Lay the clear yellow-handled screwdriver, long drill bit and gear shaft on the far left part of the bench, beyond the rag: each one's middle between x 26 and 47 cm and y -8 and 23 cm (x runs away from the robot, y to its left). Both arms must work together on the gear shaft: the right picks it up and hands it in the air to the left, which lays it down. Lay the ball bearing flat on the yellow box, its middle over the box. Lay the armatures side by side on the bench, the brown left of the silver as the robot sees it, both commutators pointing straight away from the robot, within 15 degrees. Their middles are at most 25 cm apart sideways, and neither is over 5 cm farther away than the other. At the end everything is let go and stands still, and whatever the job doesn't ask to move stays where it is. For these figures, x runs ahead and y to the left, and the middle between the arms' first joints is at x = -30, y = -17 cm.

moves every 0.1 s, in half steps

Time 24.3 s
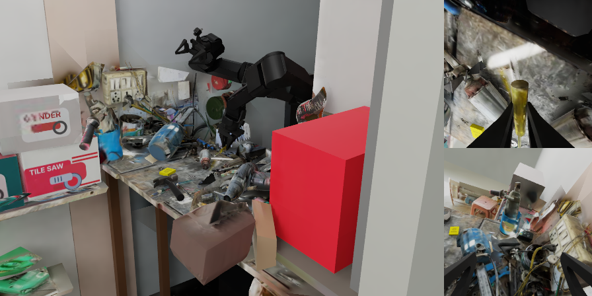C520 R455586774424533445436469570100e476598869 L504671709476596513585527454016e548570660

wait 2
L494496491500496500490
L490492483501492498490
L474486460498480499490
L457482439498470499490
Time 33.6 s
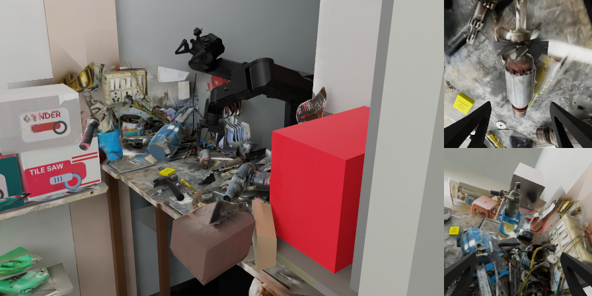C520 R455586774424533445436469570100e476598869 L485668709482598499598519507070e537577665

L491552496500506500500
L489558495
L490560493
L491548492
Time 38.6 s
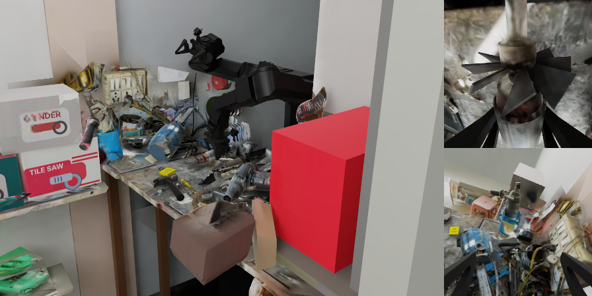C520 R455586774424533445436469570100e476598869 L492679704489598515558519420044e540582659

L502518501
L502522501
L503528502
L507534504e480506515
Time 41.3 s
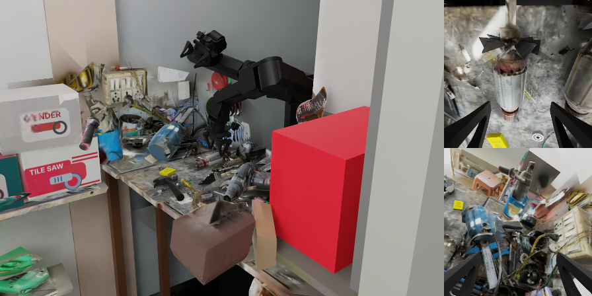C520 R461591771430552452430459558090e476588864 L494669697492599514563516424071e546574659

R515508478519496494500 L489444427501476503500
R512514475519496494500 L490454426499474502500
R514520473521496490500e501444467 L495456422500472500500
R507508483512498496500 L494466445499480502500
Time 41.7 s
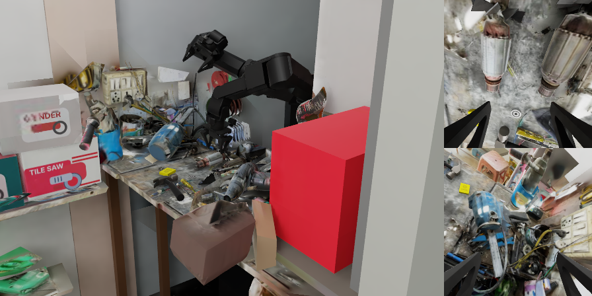C520 R465595767434563458425455549090e476578859 L493663684492599513575515435071e552570657

R502512472509498497492 L491464446499480502500
R502532458511496491492 L496462439501478498500
R505540443516494491500e489442434 L494452421500472500500
R500536464511498491500e505448457 L493460439499480504500
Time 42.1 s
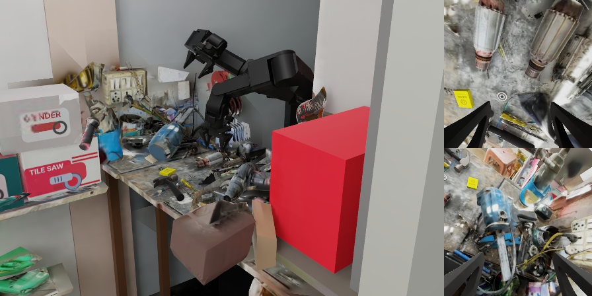C520 R466601759439569461421456543082e474571850 L493658674493599513583513446071e556568656

R499524466511500495500 L492462444499482504500
R500530454510498492500 L498462436500478500500
R503548439514494490500 L494454416497472501500
R500540461511496491500e500464447 L492460437498480503500
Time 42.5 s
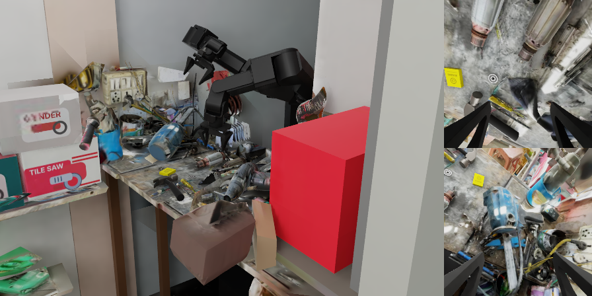C520 R467608750444574463418457538082e472565839 L493654664494599513590511458071e558567656

R499536463511498491493e505462450 L493462439497482505500
R494526455511498495493 L497460433497478501500
R499538437511494491500 L497452416496472502500
R498538460510498490500 L495460436497480505500
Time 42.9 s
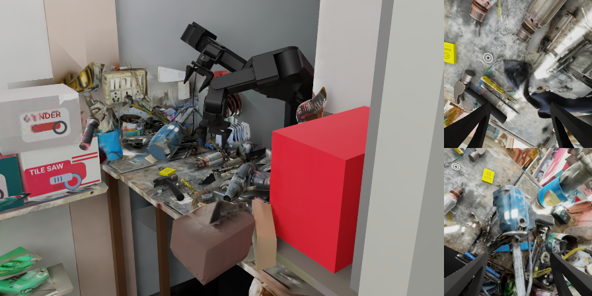C520 R467614741449579467415459532074e470560827 L493649653494599513595510470071e559566656

R498536460510498492500e496486442 L495462443497484505500
R499542451511498491500e496488432 L499462441497482501500
R500546440513496492500 L497458430496478502500
R499534458508498491500 L496462449495484504500
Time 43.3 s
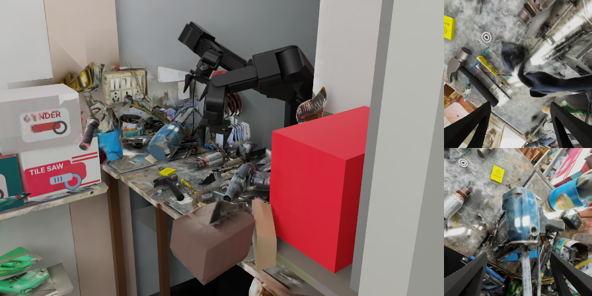C520 R468622732454584471412461527074e468559814 L493645643493599512598509482071e559565656

R498534460508498491493 L495470468496490502500
R499538448510496490493 L496474478497494501500
R503552439512494486500 L495474475496494502500
R499536458508498491500 L496478481496496502500
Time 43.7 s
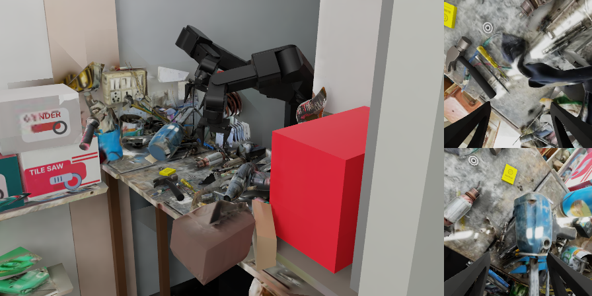C520 R469629723461589475408465520067e466562803 L493643639494599512599508487071e558565657

R496532459507500493500 L498480489
R499540448510496490500 L496482495
R502556441512496486500 L497484498
R496538459508500491500 L498484496
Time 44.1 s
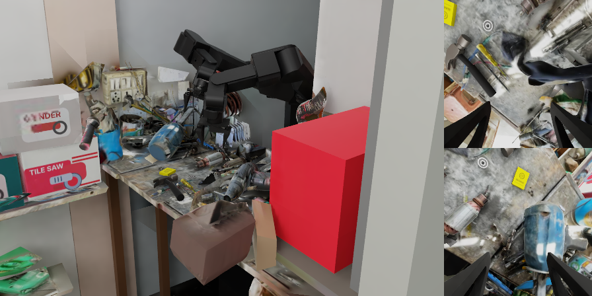C520 R469636713467592479406470515067e464566792 L493643638494599512599508487071e558565657

R495534461507498493492e501512452 L498484496
R498540450510496490493 L498486496
R500552440511496488500 L499492497
R498540457507500490500
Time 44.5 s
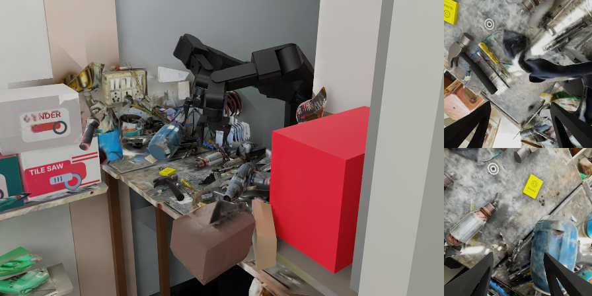C520 R470644704474595483404475509059e464570782 L492641638493599511599508487071e558564658

R495536461507500493500
R497540452510496490500
R503554439511496488500
R496540459508500491500
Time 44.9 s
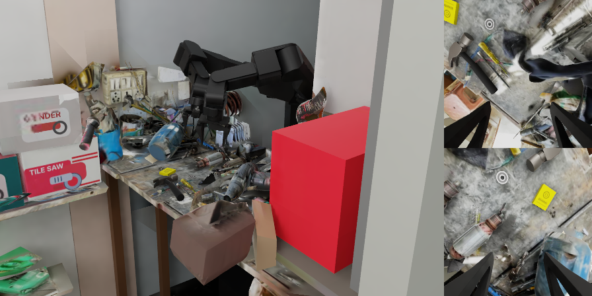C520 R471651695481597488402481503059e465576772 L492641638493599511599509487071e558564658

R494536459506500492493
R496540449507498490493
R502554441511496488500e522540428
R502538458507498490500e522522447
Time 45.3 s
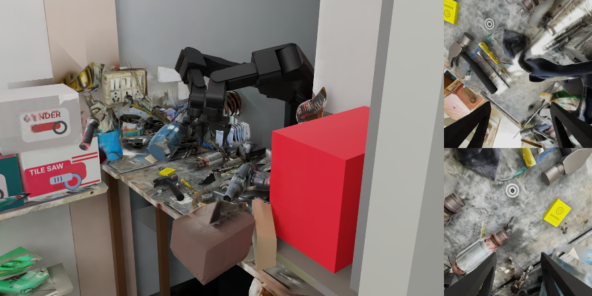C520 R472659686488599493401488497052e467582762 L492641638493599511599509487071e558564658

R489532459504502493500
R489540452507500490500
R497556444510498490500
R504542459506498492500
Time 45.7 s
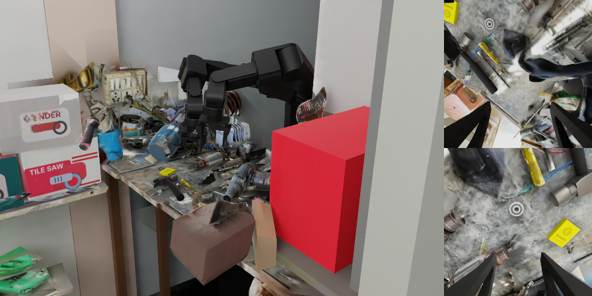C520 R472666677494600497400494493052e471589752 L492641638493599511599509487071e558564658

R493532471503502495494
R490532479503502495494
R495538479503504495500
R506538485
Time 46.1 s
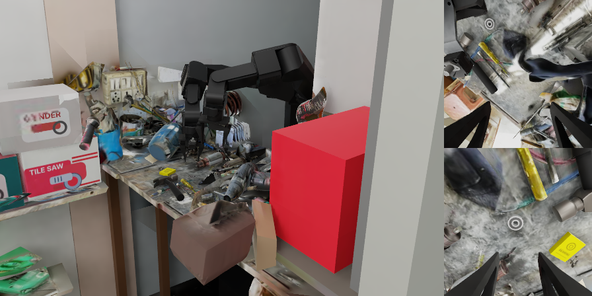C520 R471672673497600499400497493046e473595747 L492641638493599511599509487071e558564658

R502526487502500497500
R497520491
R496520492
R501522496
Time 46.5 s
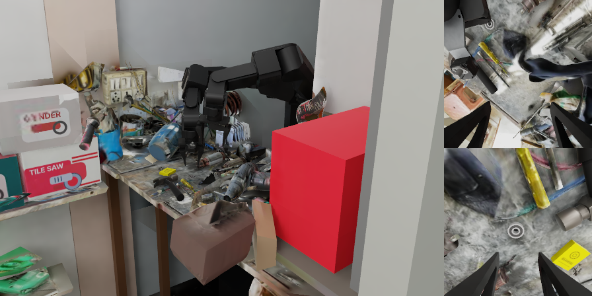C520 R471675671498600499400498493046e474597745 L492641638493599511599509487071e558564658

R502524497
R502524497
R501518498
R501512498
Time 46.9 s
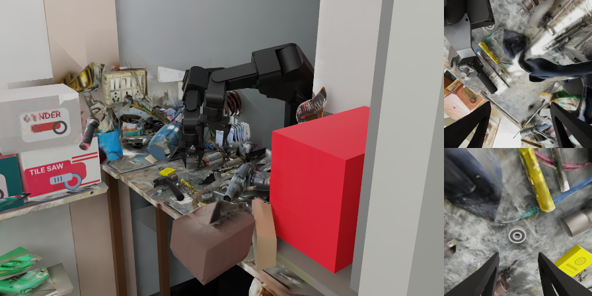C520 R471677671499600499400499493046e475599744 L492641638493599511599509487071e558564658

R501506498
R500508500
R501506498
R501508498
R501506498
R500504500
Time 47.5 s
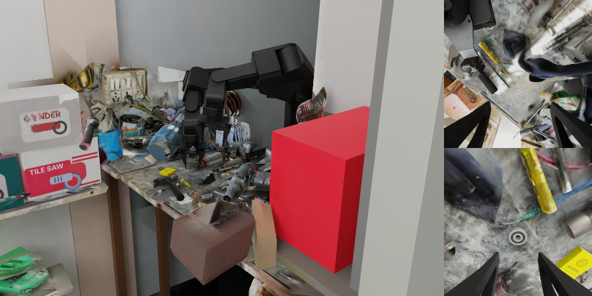C520 R472678671499600500400499493046e475600744 L492641638493599511599509487071e558564658

hold
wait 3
R500506500
R500512500
R501512498
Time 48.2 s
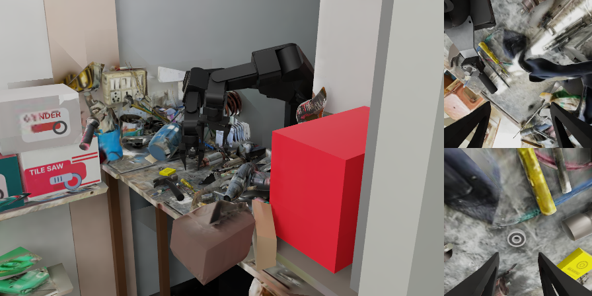C520 R471679671499600500400499493046e475601744 L492641638493599511599509487071e558564658

R501512498
R499512497501498498500
R500514500
R498514499
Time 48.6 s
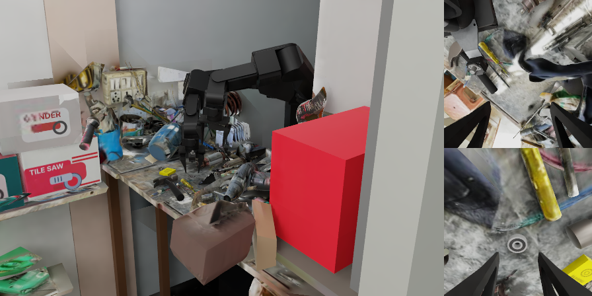C520 R471682671500600500400500492046e475603743 L492641638493599511599509487071e558564658

R500512500
R500512500
R500514500
R500514500
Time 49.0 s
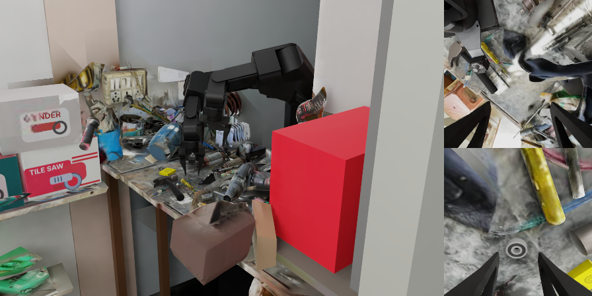C520 R471685671500600500400500492046e476604742 L492641638493599511599509487071e558564658

R500514500e495518504
R501512498e495518504
R508514498
R500510500
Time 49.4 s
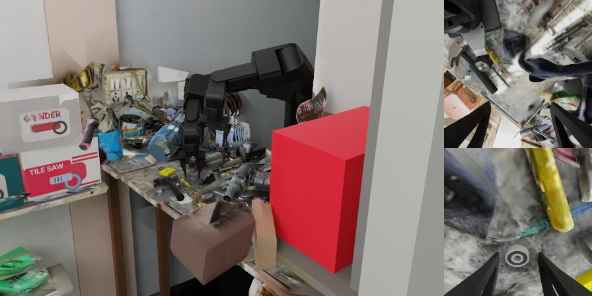C520 R471687671499600501400499492046e475607742 L492641638493599511599509487071e558564658

R500512500
R500500500
R500500500
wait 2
R500500500500500500490
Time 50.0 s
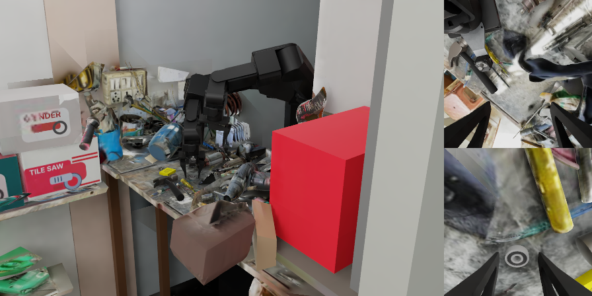C520 R471687671499600500400499491044e475607742 L492641638493599511599509487071e558564658

R500500500500500500490
R500498500500500500460
R500498500500500500465
R497500501500500500476
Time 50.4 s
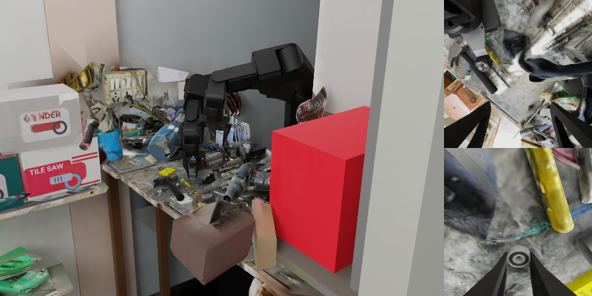C520 R471687671499600500400500491025e475607742 L492641638493599511599509487071e558564658

R497498501500500500476
R497498501500500500476
R500490500
R500482500
R500460500
R503442499
R501438496
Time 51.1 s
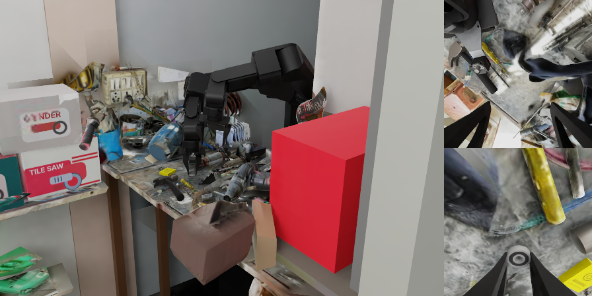C520 R471682670499600501400499492025e475605743 L492641638493599511599509487071e558564658

R499452497
R502476501
R503486502
R503486502
R504486501
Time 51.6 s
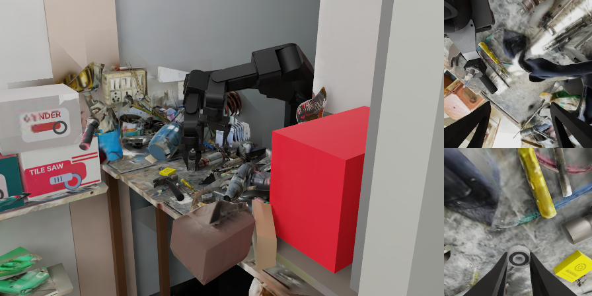C520 R471679670498600501400498491025e475603743 L492641638493599511599509487071e558564658

R503486499
R502486501
R500488500
R502494501
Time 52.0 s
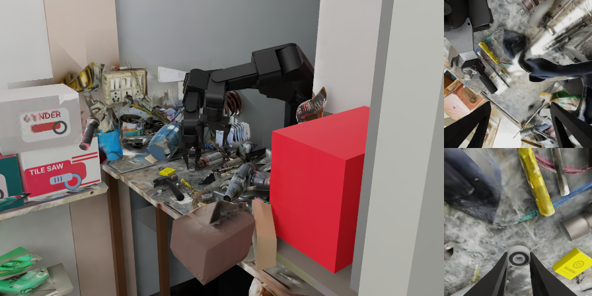C520 R471678670499600501400499491025e475602744 L492641638493599511599509487071e558564658

hold
hold
hold
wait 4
R492500504500504500490
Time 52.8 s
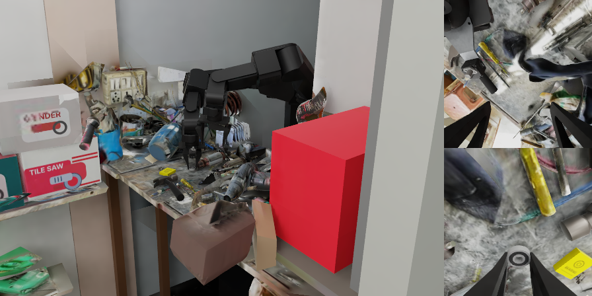C520 R471678670499600500400499491025e474602744 L492641638493599511599509487071e558564658

R484500506500508500490
R465502515499516502490
R451502522499524502490
R438504531500528500490
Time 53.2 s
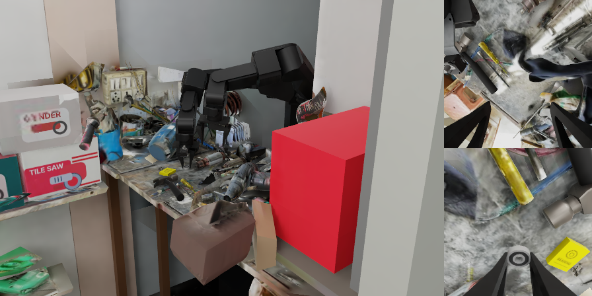C520 R464678674499600500400499505025e472601747 L492641638493599511599509487071e558564658

R431506530500530500490
R453506519500520500490
R457510517500520500490
R456514518500522500490e497502505
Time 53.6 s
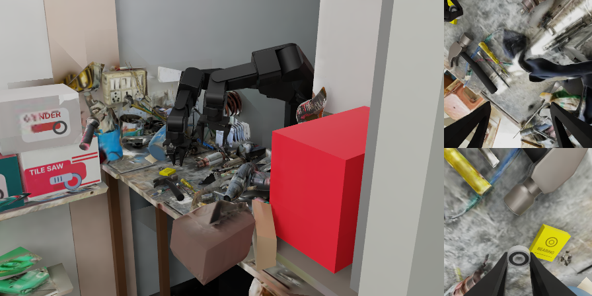C520 R456678678500600499402500519025e469601750 L492641638493599511599509487071e558564658

R452514521502522501490e496502507
R455510520504514505490
R466510511501512503490
R473516511501512503490
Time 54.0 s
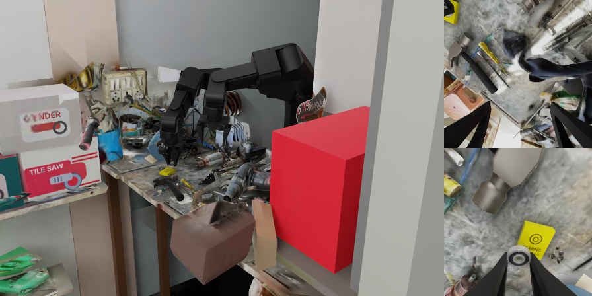C520 R451679680499600500404499528025e468602751 L492641638493599511599509487071e558564658

R473520511502510501490
R476520510502508501490
R478524511502508501490
R486522510503506499490
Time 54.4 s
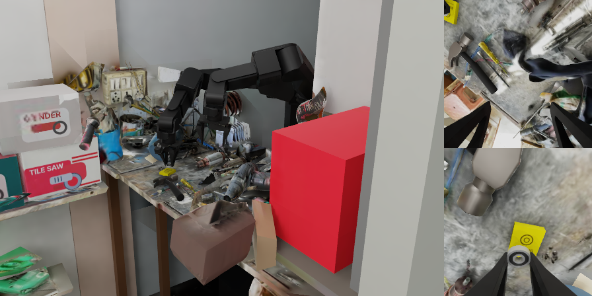C520 R448679681499600500405499532025e468602752 L492641638493599511599509487071e558564658

R487524508
R487528508
R490530508502504501490
R493526507502504501515
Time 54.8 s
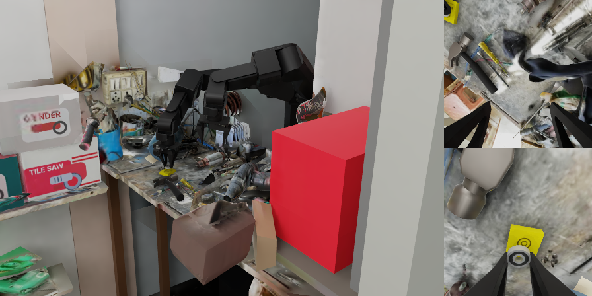C520 R447681681499600499406500533025e468604752 L492641638493599511599509487071e558564658

R493518507502504501515
R493516507502502501513
R494516505
R496516507
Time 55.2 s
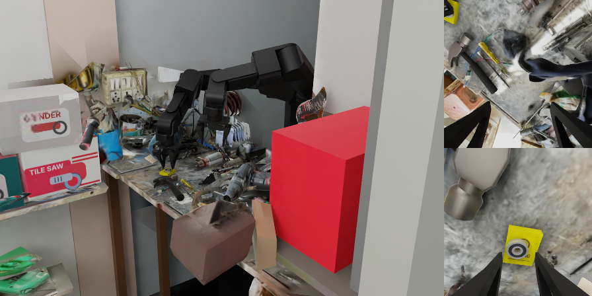C520 R447682682499600499406499534038e468604752 L492641638493599511599509487071e558564658

R497514505
R496508502
R497502501
R497500501
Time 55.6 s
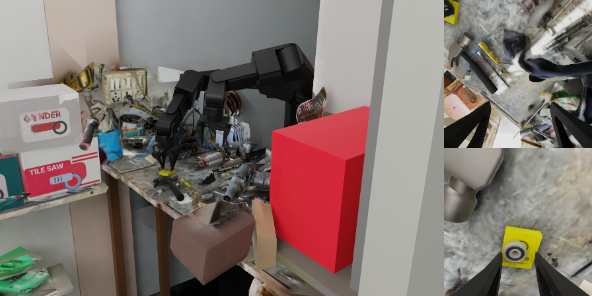C520 R446683682499600500406499535038e467604752 L492641638493599511599509487071e558564658

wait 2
R500488500
R500476500
R504440505
R506408509501500503500
R513382521502500508500
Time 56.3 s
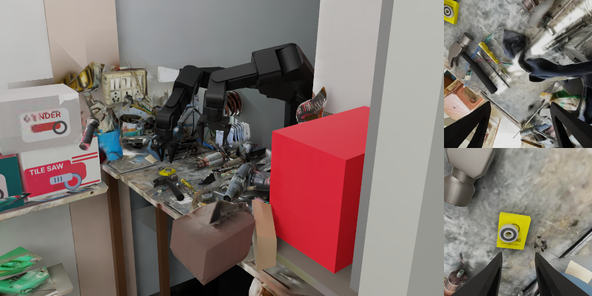C520 R445673685496600503407496537038e466598755 L492641638493599511599509487071e558564658

R530382527503498507500
R546402546507494507500
R550416558508496510500
R555446564510494510500
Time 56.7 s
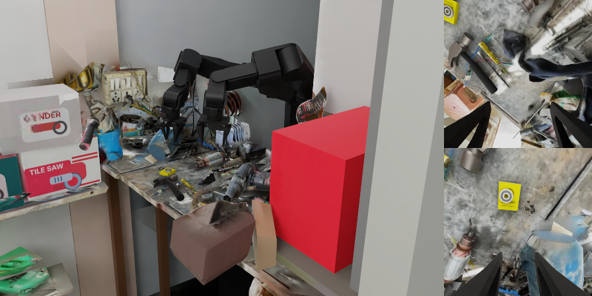C520 R450655695489599507409487539038e466582764 L492641638493599511599509487071e558564658

R552472566512496511500e512436535
R550490565512496511500e514448526
R546490568513494513500
R545490569511496512500
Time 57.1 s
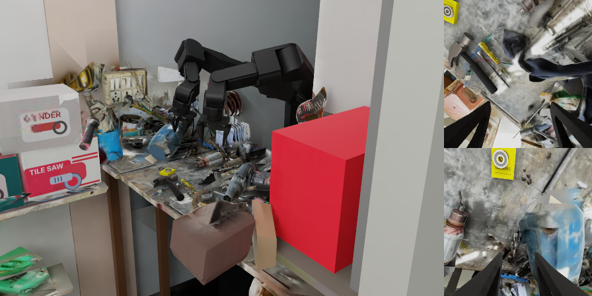C520 R457653707481597514411477539038e467573770 L492641638493599511599509487071e558564658

R547494573514498512500
R536494546510496507500
R535500545507494507500
R533506559508500513500
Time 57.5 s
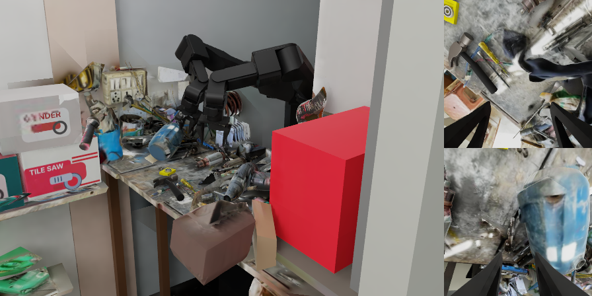C520 R462654717474594520414468539038e469569772 L492641638493599511599509487071e558564658

R542508570512498511500
R540522561510496510500
R538536557510496510500
R537542556512496508500
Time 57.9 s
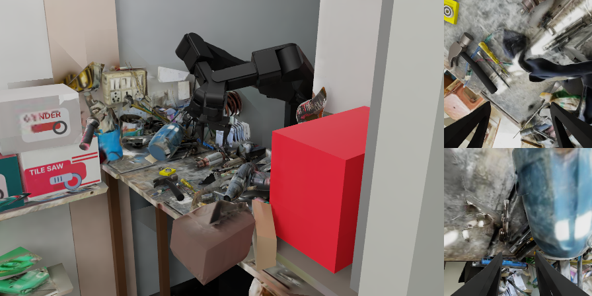C520 R467658728465590525418458540038e469568772 L492641638493599511599509487071e558564658

R530530535509496501500
R528532524508494498500
R522532517506498502500
R524538521507496500500
